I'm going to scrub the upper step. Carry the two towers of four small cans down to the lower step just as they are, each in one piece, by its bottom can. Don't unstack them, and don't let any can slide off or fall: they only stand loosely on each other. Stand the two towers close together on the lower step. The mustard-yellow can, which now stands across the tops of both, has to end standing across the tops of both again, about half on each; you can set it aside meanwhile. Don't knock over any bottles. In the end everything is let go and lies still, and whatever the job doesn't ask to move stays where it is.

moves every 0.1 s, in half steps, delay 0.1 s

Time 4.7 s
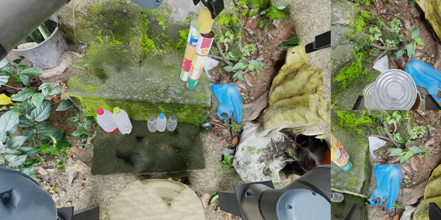C564 R603571331494589546599499513088 L538579376546582534560500420079

L516532513500500500486
L509518508500500500486
L504510505500498500461
L503506503500498500461
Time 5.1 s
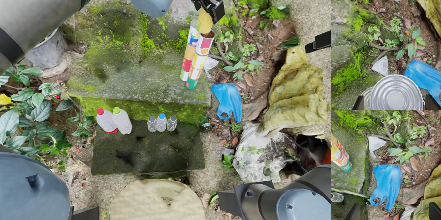C564 R603571331494589546599499513088 L541584378546582534559500420075

L501502502500498500467
L501502502500500500474
L500488500500500500483
L500476500500500500485
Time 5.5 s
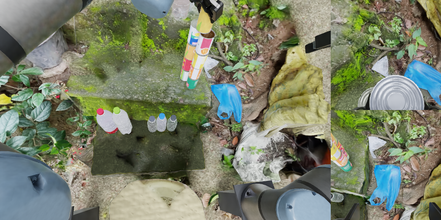C564 R603571331494589546599499513088 L541584378546582534560500420054

L494450492500502500485
L486430483500502500485
R497510503501496502500 L467432465500506500490
R491520505504492502500 L451438445502508499490
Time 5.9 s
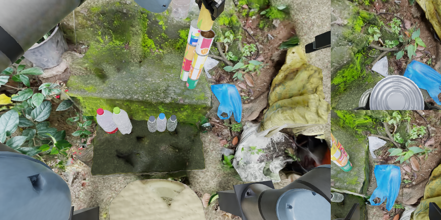C564 R603571331494589546599499513088 L541580378546582533560500420054

R480552514510482502500 L426458419502514499490
R468580522515474503500 L405480394500518500490
R453618532521462506500 L384500370500522500490
R442646539528452508500 L370516353500524500490
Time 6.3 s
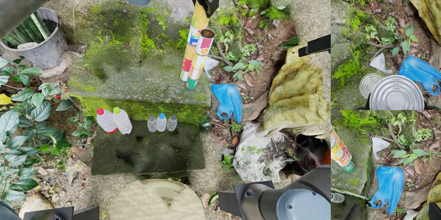C564 R601577332490587548598500520088 L533575369547582531555500417054

R433668544530446511500 L364534343502526499490
R428682545533440514500 L359548337502526499490
R427690547534438516500 L359564337502526499490
R425692545533438517500 L360576338502526499490
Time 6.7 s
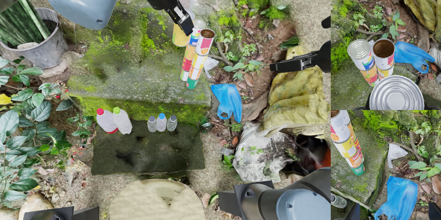C564 R593596338476580555592501540088 L517578351550582526547499412054

R426692542532438520500 L364588340502526499490
R426692542531438521500 L367598343500526500490
R423688542528440521500 L368604345500526500490
R421684543525444520500 L369608346500526500490
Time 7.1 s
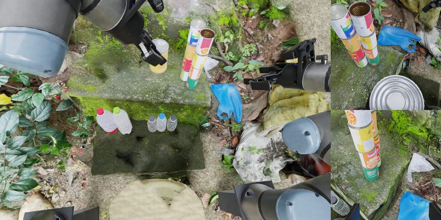C564 R583619345455570556578501562088 L500588333553582521537500407054

R415676548521452519500 L370610348500526500490
R411668552517462517500 L370612348502526499490
R408652555512472514500 L372612349502526499490
R406636559508480509500 L373612348502526499490
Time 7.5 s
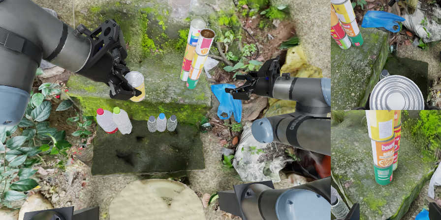C564 R573640351439561551564500577088 L484601314555582515526500404054

R419608550505486506500 L382604359500524500490
R433582541503492503500 L391598369499522498490
R455554528 L413578395499518498490
R473532518 L436560418499514498490
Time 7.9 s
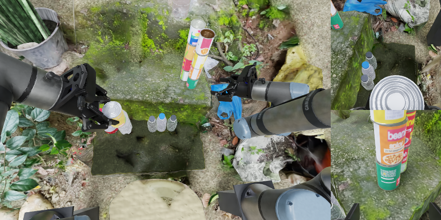C564 R564654357434558548558500581088 L469614298556582509516500401054

R485518510 L459538446502508499490
R493508504 L476522468
R497504503 L487512482
L495506491
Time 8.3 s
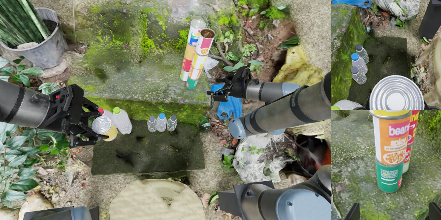C564 R561657359433557547558500582088 L463620290557582507512500401054

L498502494
hold
hold
hold
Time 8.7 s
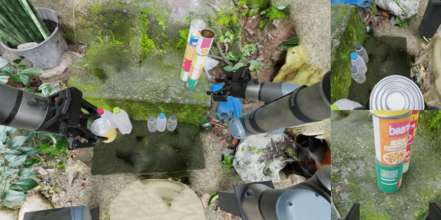C564 R561657359433557547558500582088 L462620289557582507512500401054

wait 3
R488504508
R478508514
R451518531500500500487
R428526545500500500487
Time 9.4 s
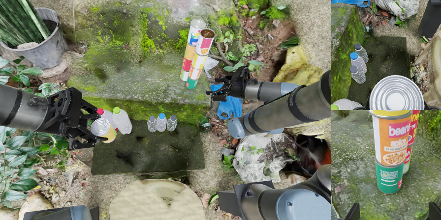C564 R560657360433557547558500582088 L462620289557582507512500401054

R413528555500500500483
R406528562500500500483
R409524559500500500491
R416518556
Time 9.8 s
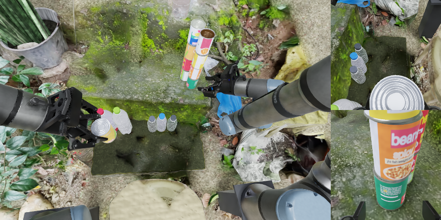C564 R551660366433557548558500582074 L462620289557582507512500401054

R434514543
R450510534
R468508522500500500493
R482504513500500500493
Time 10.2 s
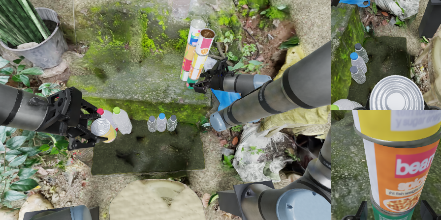C564 R542662371433557548558500582071 L462620289557582507512500401054

R490504506500500500486
R494504502500500500486
R497502500500500500474
R500502500500500500476
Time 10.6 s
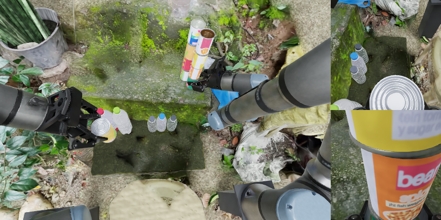C564 R541662373433557548558500582062 L462620289557582507512500401054

R500500500500500500481
R500500500500500500483
R500500500500500500487
R500500500500500500487
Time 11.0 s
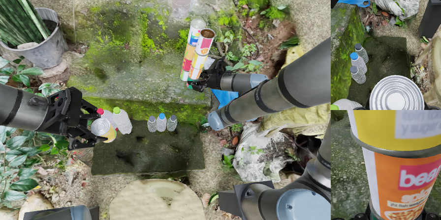C564 R541662373433557548558500582053 L462620289557582507512500401054

R503492497500500500487
R505482496
R512456490
R517432483
R517414467500496500490
R512404453500492500490
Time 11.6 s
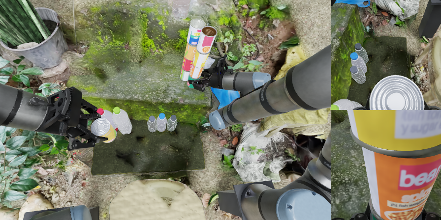C564 R541658372433557548558500582053 L462620289557582507512500401054

R498412433500484500490
R486422415500478500490
R467444399500472500490
R452462386500466500490
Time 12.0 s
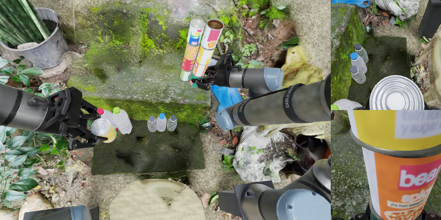C564 R542648365431557544554500584053 L462620289557582507512500401054

R440478377500464500490
R436488373500462500490
R432494371500460500490
R431496370500460500490
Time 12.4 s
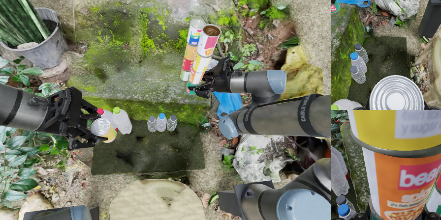C564 R535645351425557534541500591053 L462620289557582507512500401054

R431498370500460500490
R430498368500460500490
R430498368500460500490
R431498367500460500490
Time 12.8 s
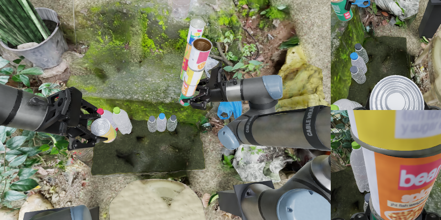C564 R527645335421558521525500597053 L462620289557582507512500401054

R433498368500460500490
R433500368500460500490
R433510368500460500490
R433518368500458500490
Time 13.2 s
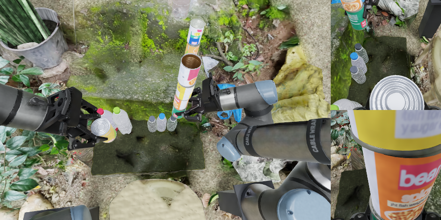C564 R518645320419558507509500600053 L462620289557582507512500401054

R434540373500460500490
R436560376500462500490
R444590390500466500490
R451614402500470500490
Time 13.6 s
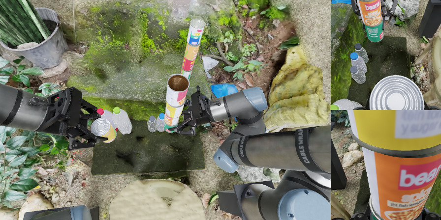C564 R510649305419558494493500600053 L462620289557582507512500401054

R463640426500476500490
R473660444500482500490
R485674463501488502490
R491682477501494502490
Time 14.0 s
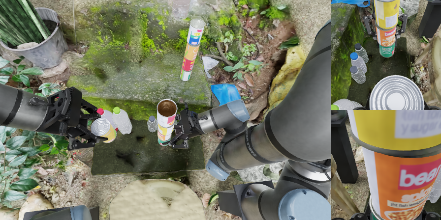C564 R505665295420558485482500598053 L462620289557582507512500401054

R497686487
R501688492
R502688496
R503686497
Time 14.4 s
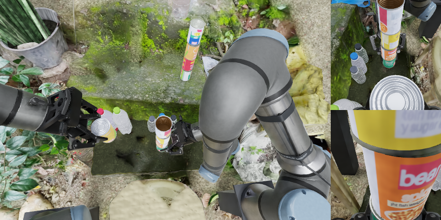C564 R504687293420558484480500598053 L462620289557582507512500401054

R503670497
R503652497
R503618497
R503588497
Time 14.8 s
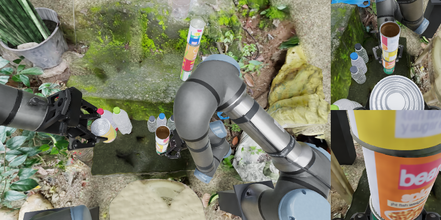C564 R504707293420557484480500598053 L462620289557582507512500401054

R502556499
R502532499
R500516500
R500508500
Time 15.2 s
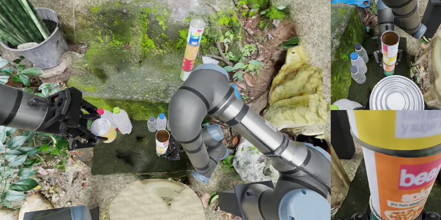C564 R504716293420557484480500598053 L462620289557582507512500401054

hold
hold
hold
hold
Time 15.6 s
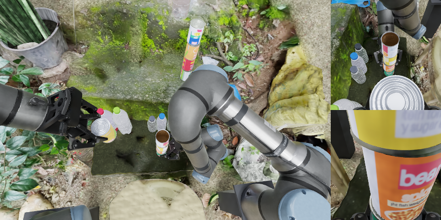C564 R504717293420557484480500598053 L462620289557582507512500401054

hold
R500500500
R500502500
R500504500
R500506500
R500508500
R500506500
R500506500
R500506500
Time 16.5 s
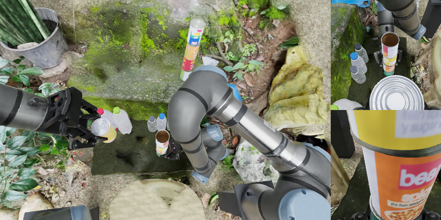C564 R504717293420557484480500598053 L462620289557582507512500401054

R500508500
R500508500
R500506500
R500506500
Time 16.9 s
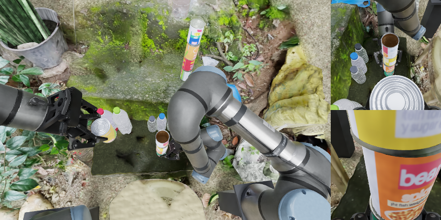C564 R504718293420557484480500598053 L462620289557582507512500401054

R500506500
R500508500
R500500500
hold
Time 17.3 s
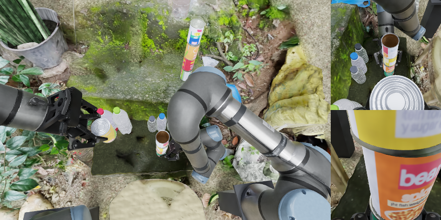C564 R504718293419557484480499598053 L462620289557582507512500401054

R500498500
R500496500
R501494502
R500492500
R500492500
R500494500
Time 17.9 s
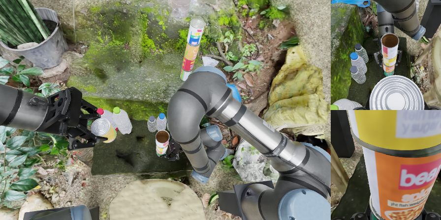C564 R504718293420557484480500598053 L462620289557582507512500401054

R500496500
R500496500500500500527
R498496501500500500527
R498498501500500500527
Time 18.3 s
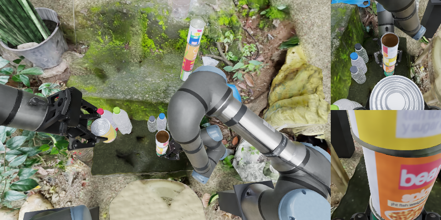C564 R504718293420557484480500598053 L462620289557582507512500401054

R500500500500500500527
R513492502500500500522
R522484505500500500507
R554458511
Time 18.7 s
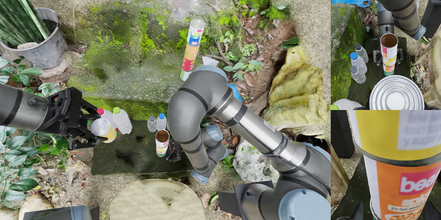C564 R504717293420557484480500598080 L462620289557582507512500401054

R581438518
R599408526
R607386533
R587358544
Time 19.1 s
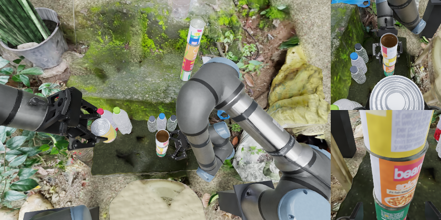C564 R512710295420558484480500598080 L462620289557582507512500401054

R564336553498502501500
R536318564
R517306569500504500500
R504300576500506500500
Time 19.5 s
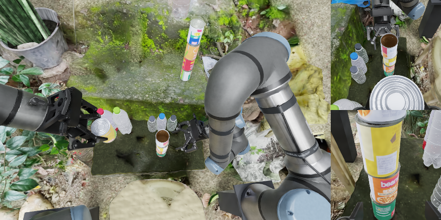C564 R520692302420557484481500598080 L462620289557582507512500401054

R498296578500506500500
R506300587500508500500
R515304595500510500500
R539322614501516502500
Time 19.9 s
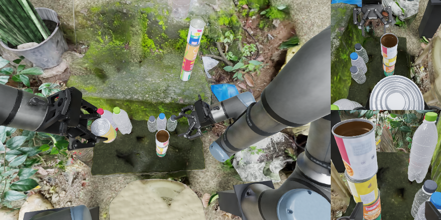C564 R520668311419557486483500599080 L462620289557582507512500401054

R559338628501520502500
R589372642501524502500
R611400652500528500500
R632432655500532500500
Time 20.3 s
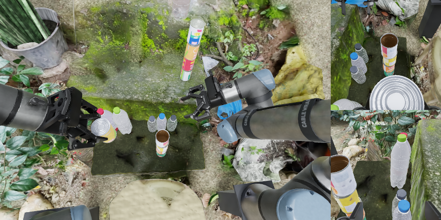C564 R527649326418557492491500600080 L462620289557582507512500401054

R646458659500534500500
R653476658500534500500
R659486659500534500500
R655498657500534500500
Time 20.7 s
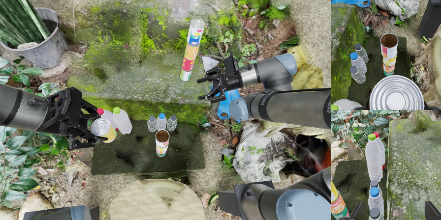C564 R543642345418557504504500600080 L462620289557582507512500401054

R649506657500534500500
R615524644500532500500
R582538633500528500500
R529562612500522500506
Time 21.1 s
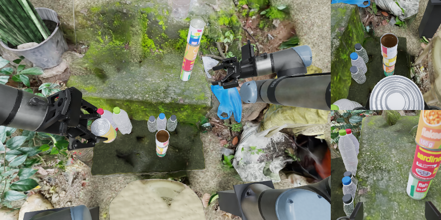C564 R560643363419557515518500598080 L462620289557582507512500401054

R485580597500516500506
R463578571500510500508
R452570549500506500508
R461550531
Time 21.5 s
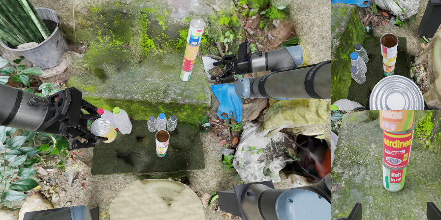C564 R561650375421557521526500597085 L462620289557582507512500401054

R473532518
R485518510
R492510506
R495506504
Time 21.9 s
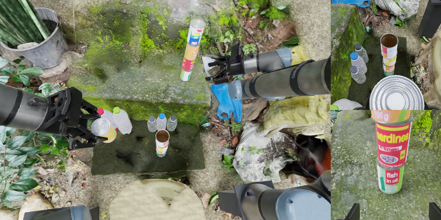C564 R557655378421557522527500596087 L462620289557582507512500401054

R498504501
hold
hold
hold
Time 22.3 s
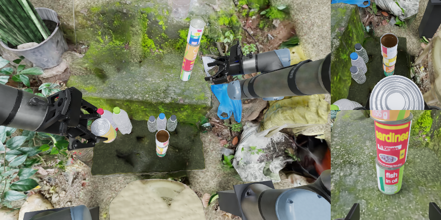C564 R557656378421557522527500596087 L462620289557582507512500401054

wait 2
R488504502
R475510505
R445522513500500500487
R417532520500500500487
R399534526500500500483
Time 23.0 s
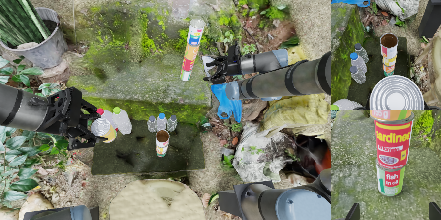C564 R554657378421557522527500596087 L462620289557582507512500401054

R388534529500500500483
R394526527501500502491
R401520526
R423514521
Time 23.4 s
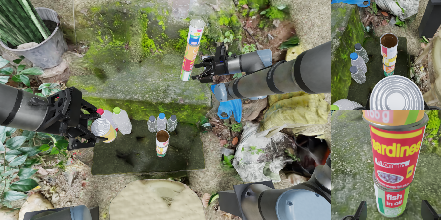C564 R542660382421557522527500596072 L462620289557582507512500401054

R441510516
R461506510500500500493
R477504507500500500493
R487502503500500500486
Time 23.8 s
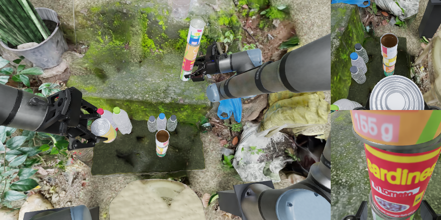C564 R534662384421557522527500596071 L462620289557582507512500401054

R493502501500500500486
R496500501500500500473
R497500500500500500476
R498500501500500500481
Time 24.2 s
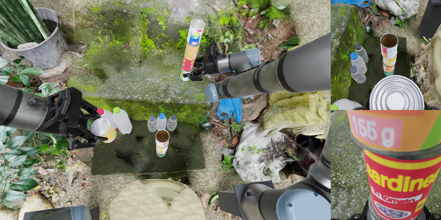C564 R533662384421557522527500596058 L462620289557582507512500401054

R498500501500500500483
R500500500500500500487
R500500500500500500487
R504492499500500500487
R506482498
R515454493
R524428488
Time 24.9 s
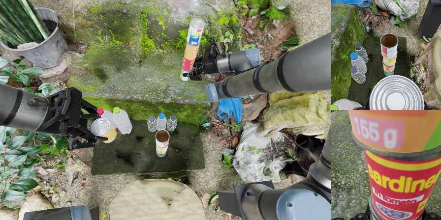C564 R533662384421557522527500596053 L462620289557582507512500401054

R528410471500496500490
R529400454500494500490
R522410427500488500490
R513422405500484500490
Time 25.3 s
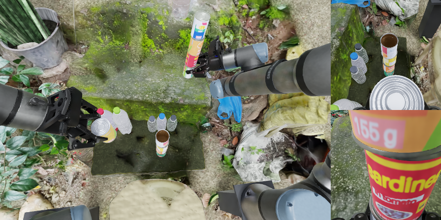C564 R536652381421557521525500597053 L462620289557582507512500401054

R502446372500478500490
R490466346500474500490
R480480325500470500490
R477488312500468500490
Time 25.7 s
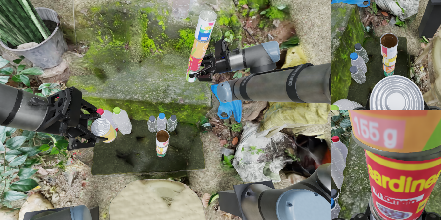C564 R536645368419557514518500598053 L462620289557582507512500401054

R474494306500466500490
R473496302500464500490
R473502302500464500490
R473510302500464500490
